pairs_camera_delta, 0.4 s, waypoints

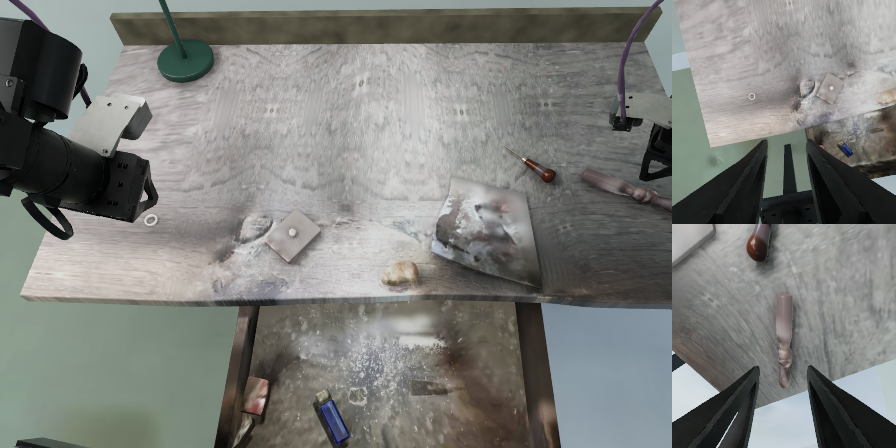R 479 -94 703, -1 46 89, 50 -77 41, 47. L -240 -35 546, 13 14 98, 97 19 -15, 39. Camera 672, -5 -50 -86

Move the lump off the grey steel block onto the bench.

R: position x=-2 y=+6 z=+1 rotation rx=+0.0 ry=-0.8 rz=-0.1 grip=+1 | L: position x=+42 y=+1 z=+42 rotation rx=-1.9 ry=+0.8 rz=+3.7 grip=-1
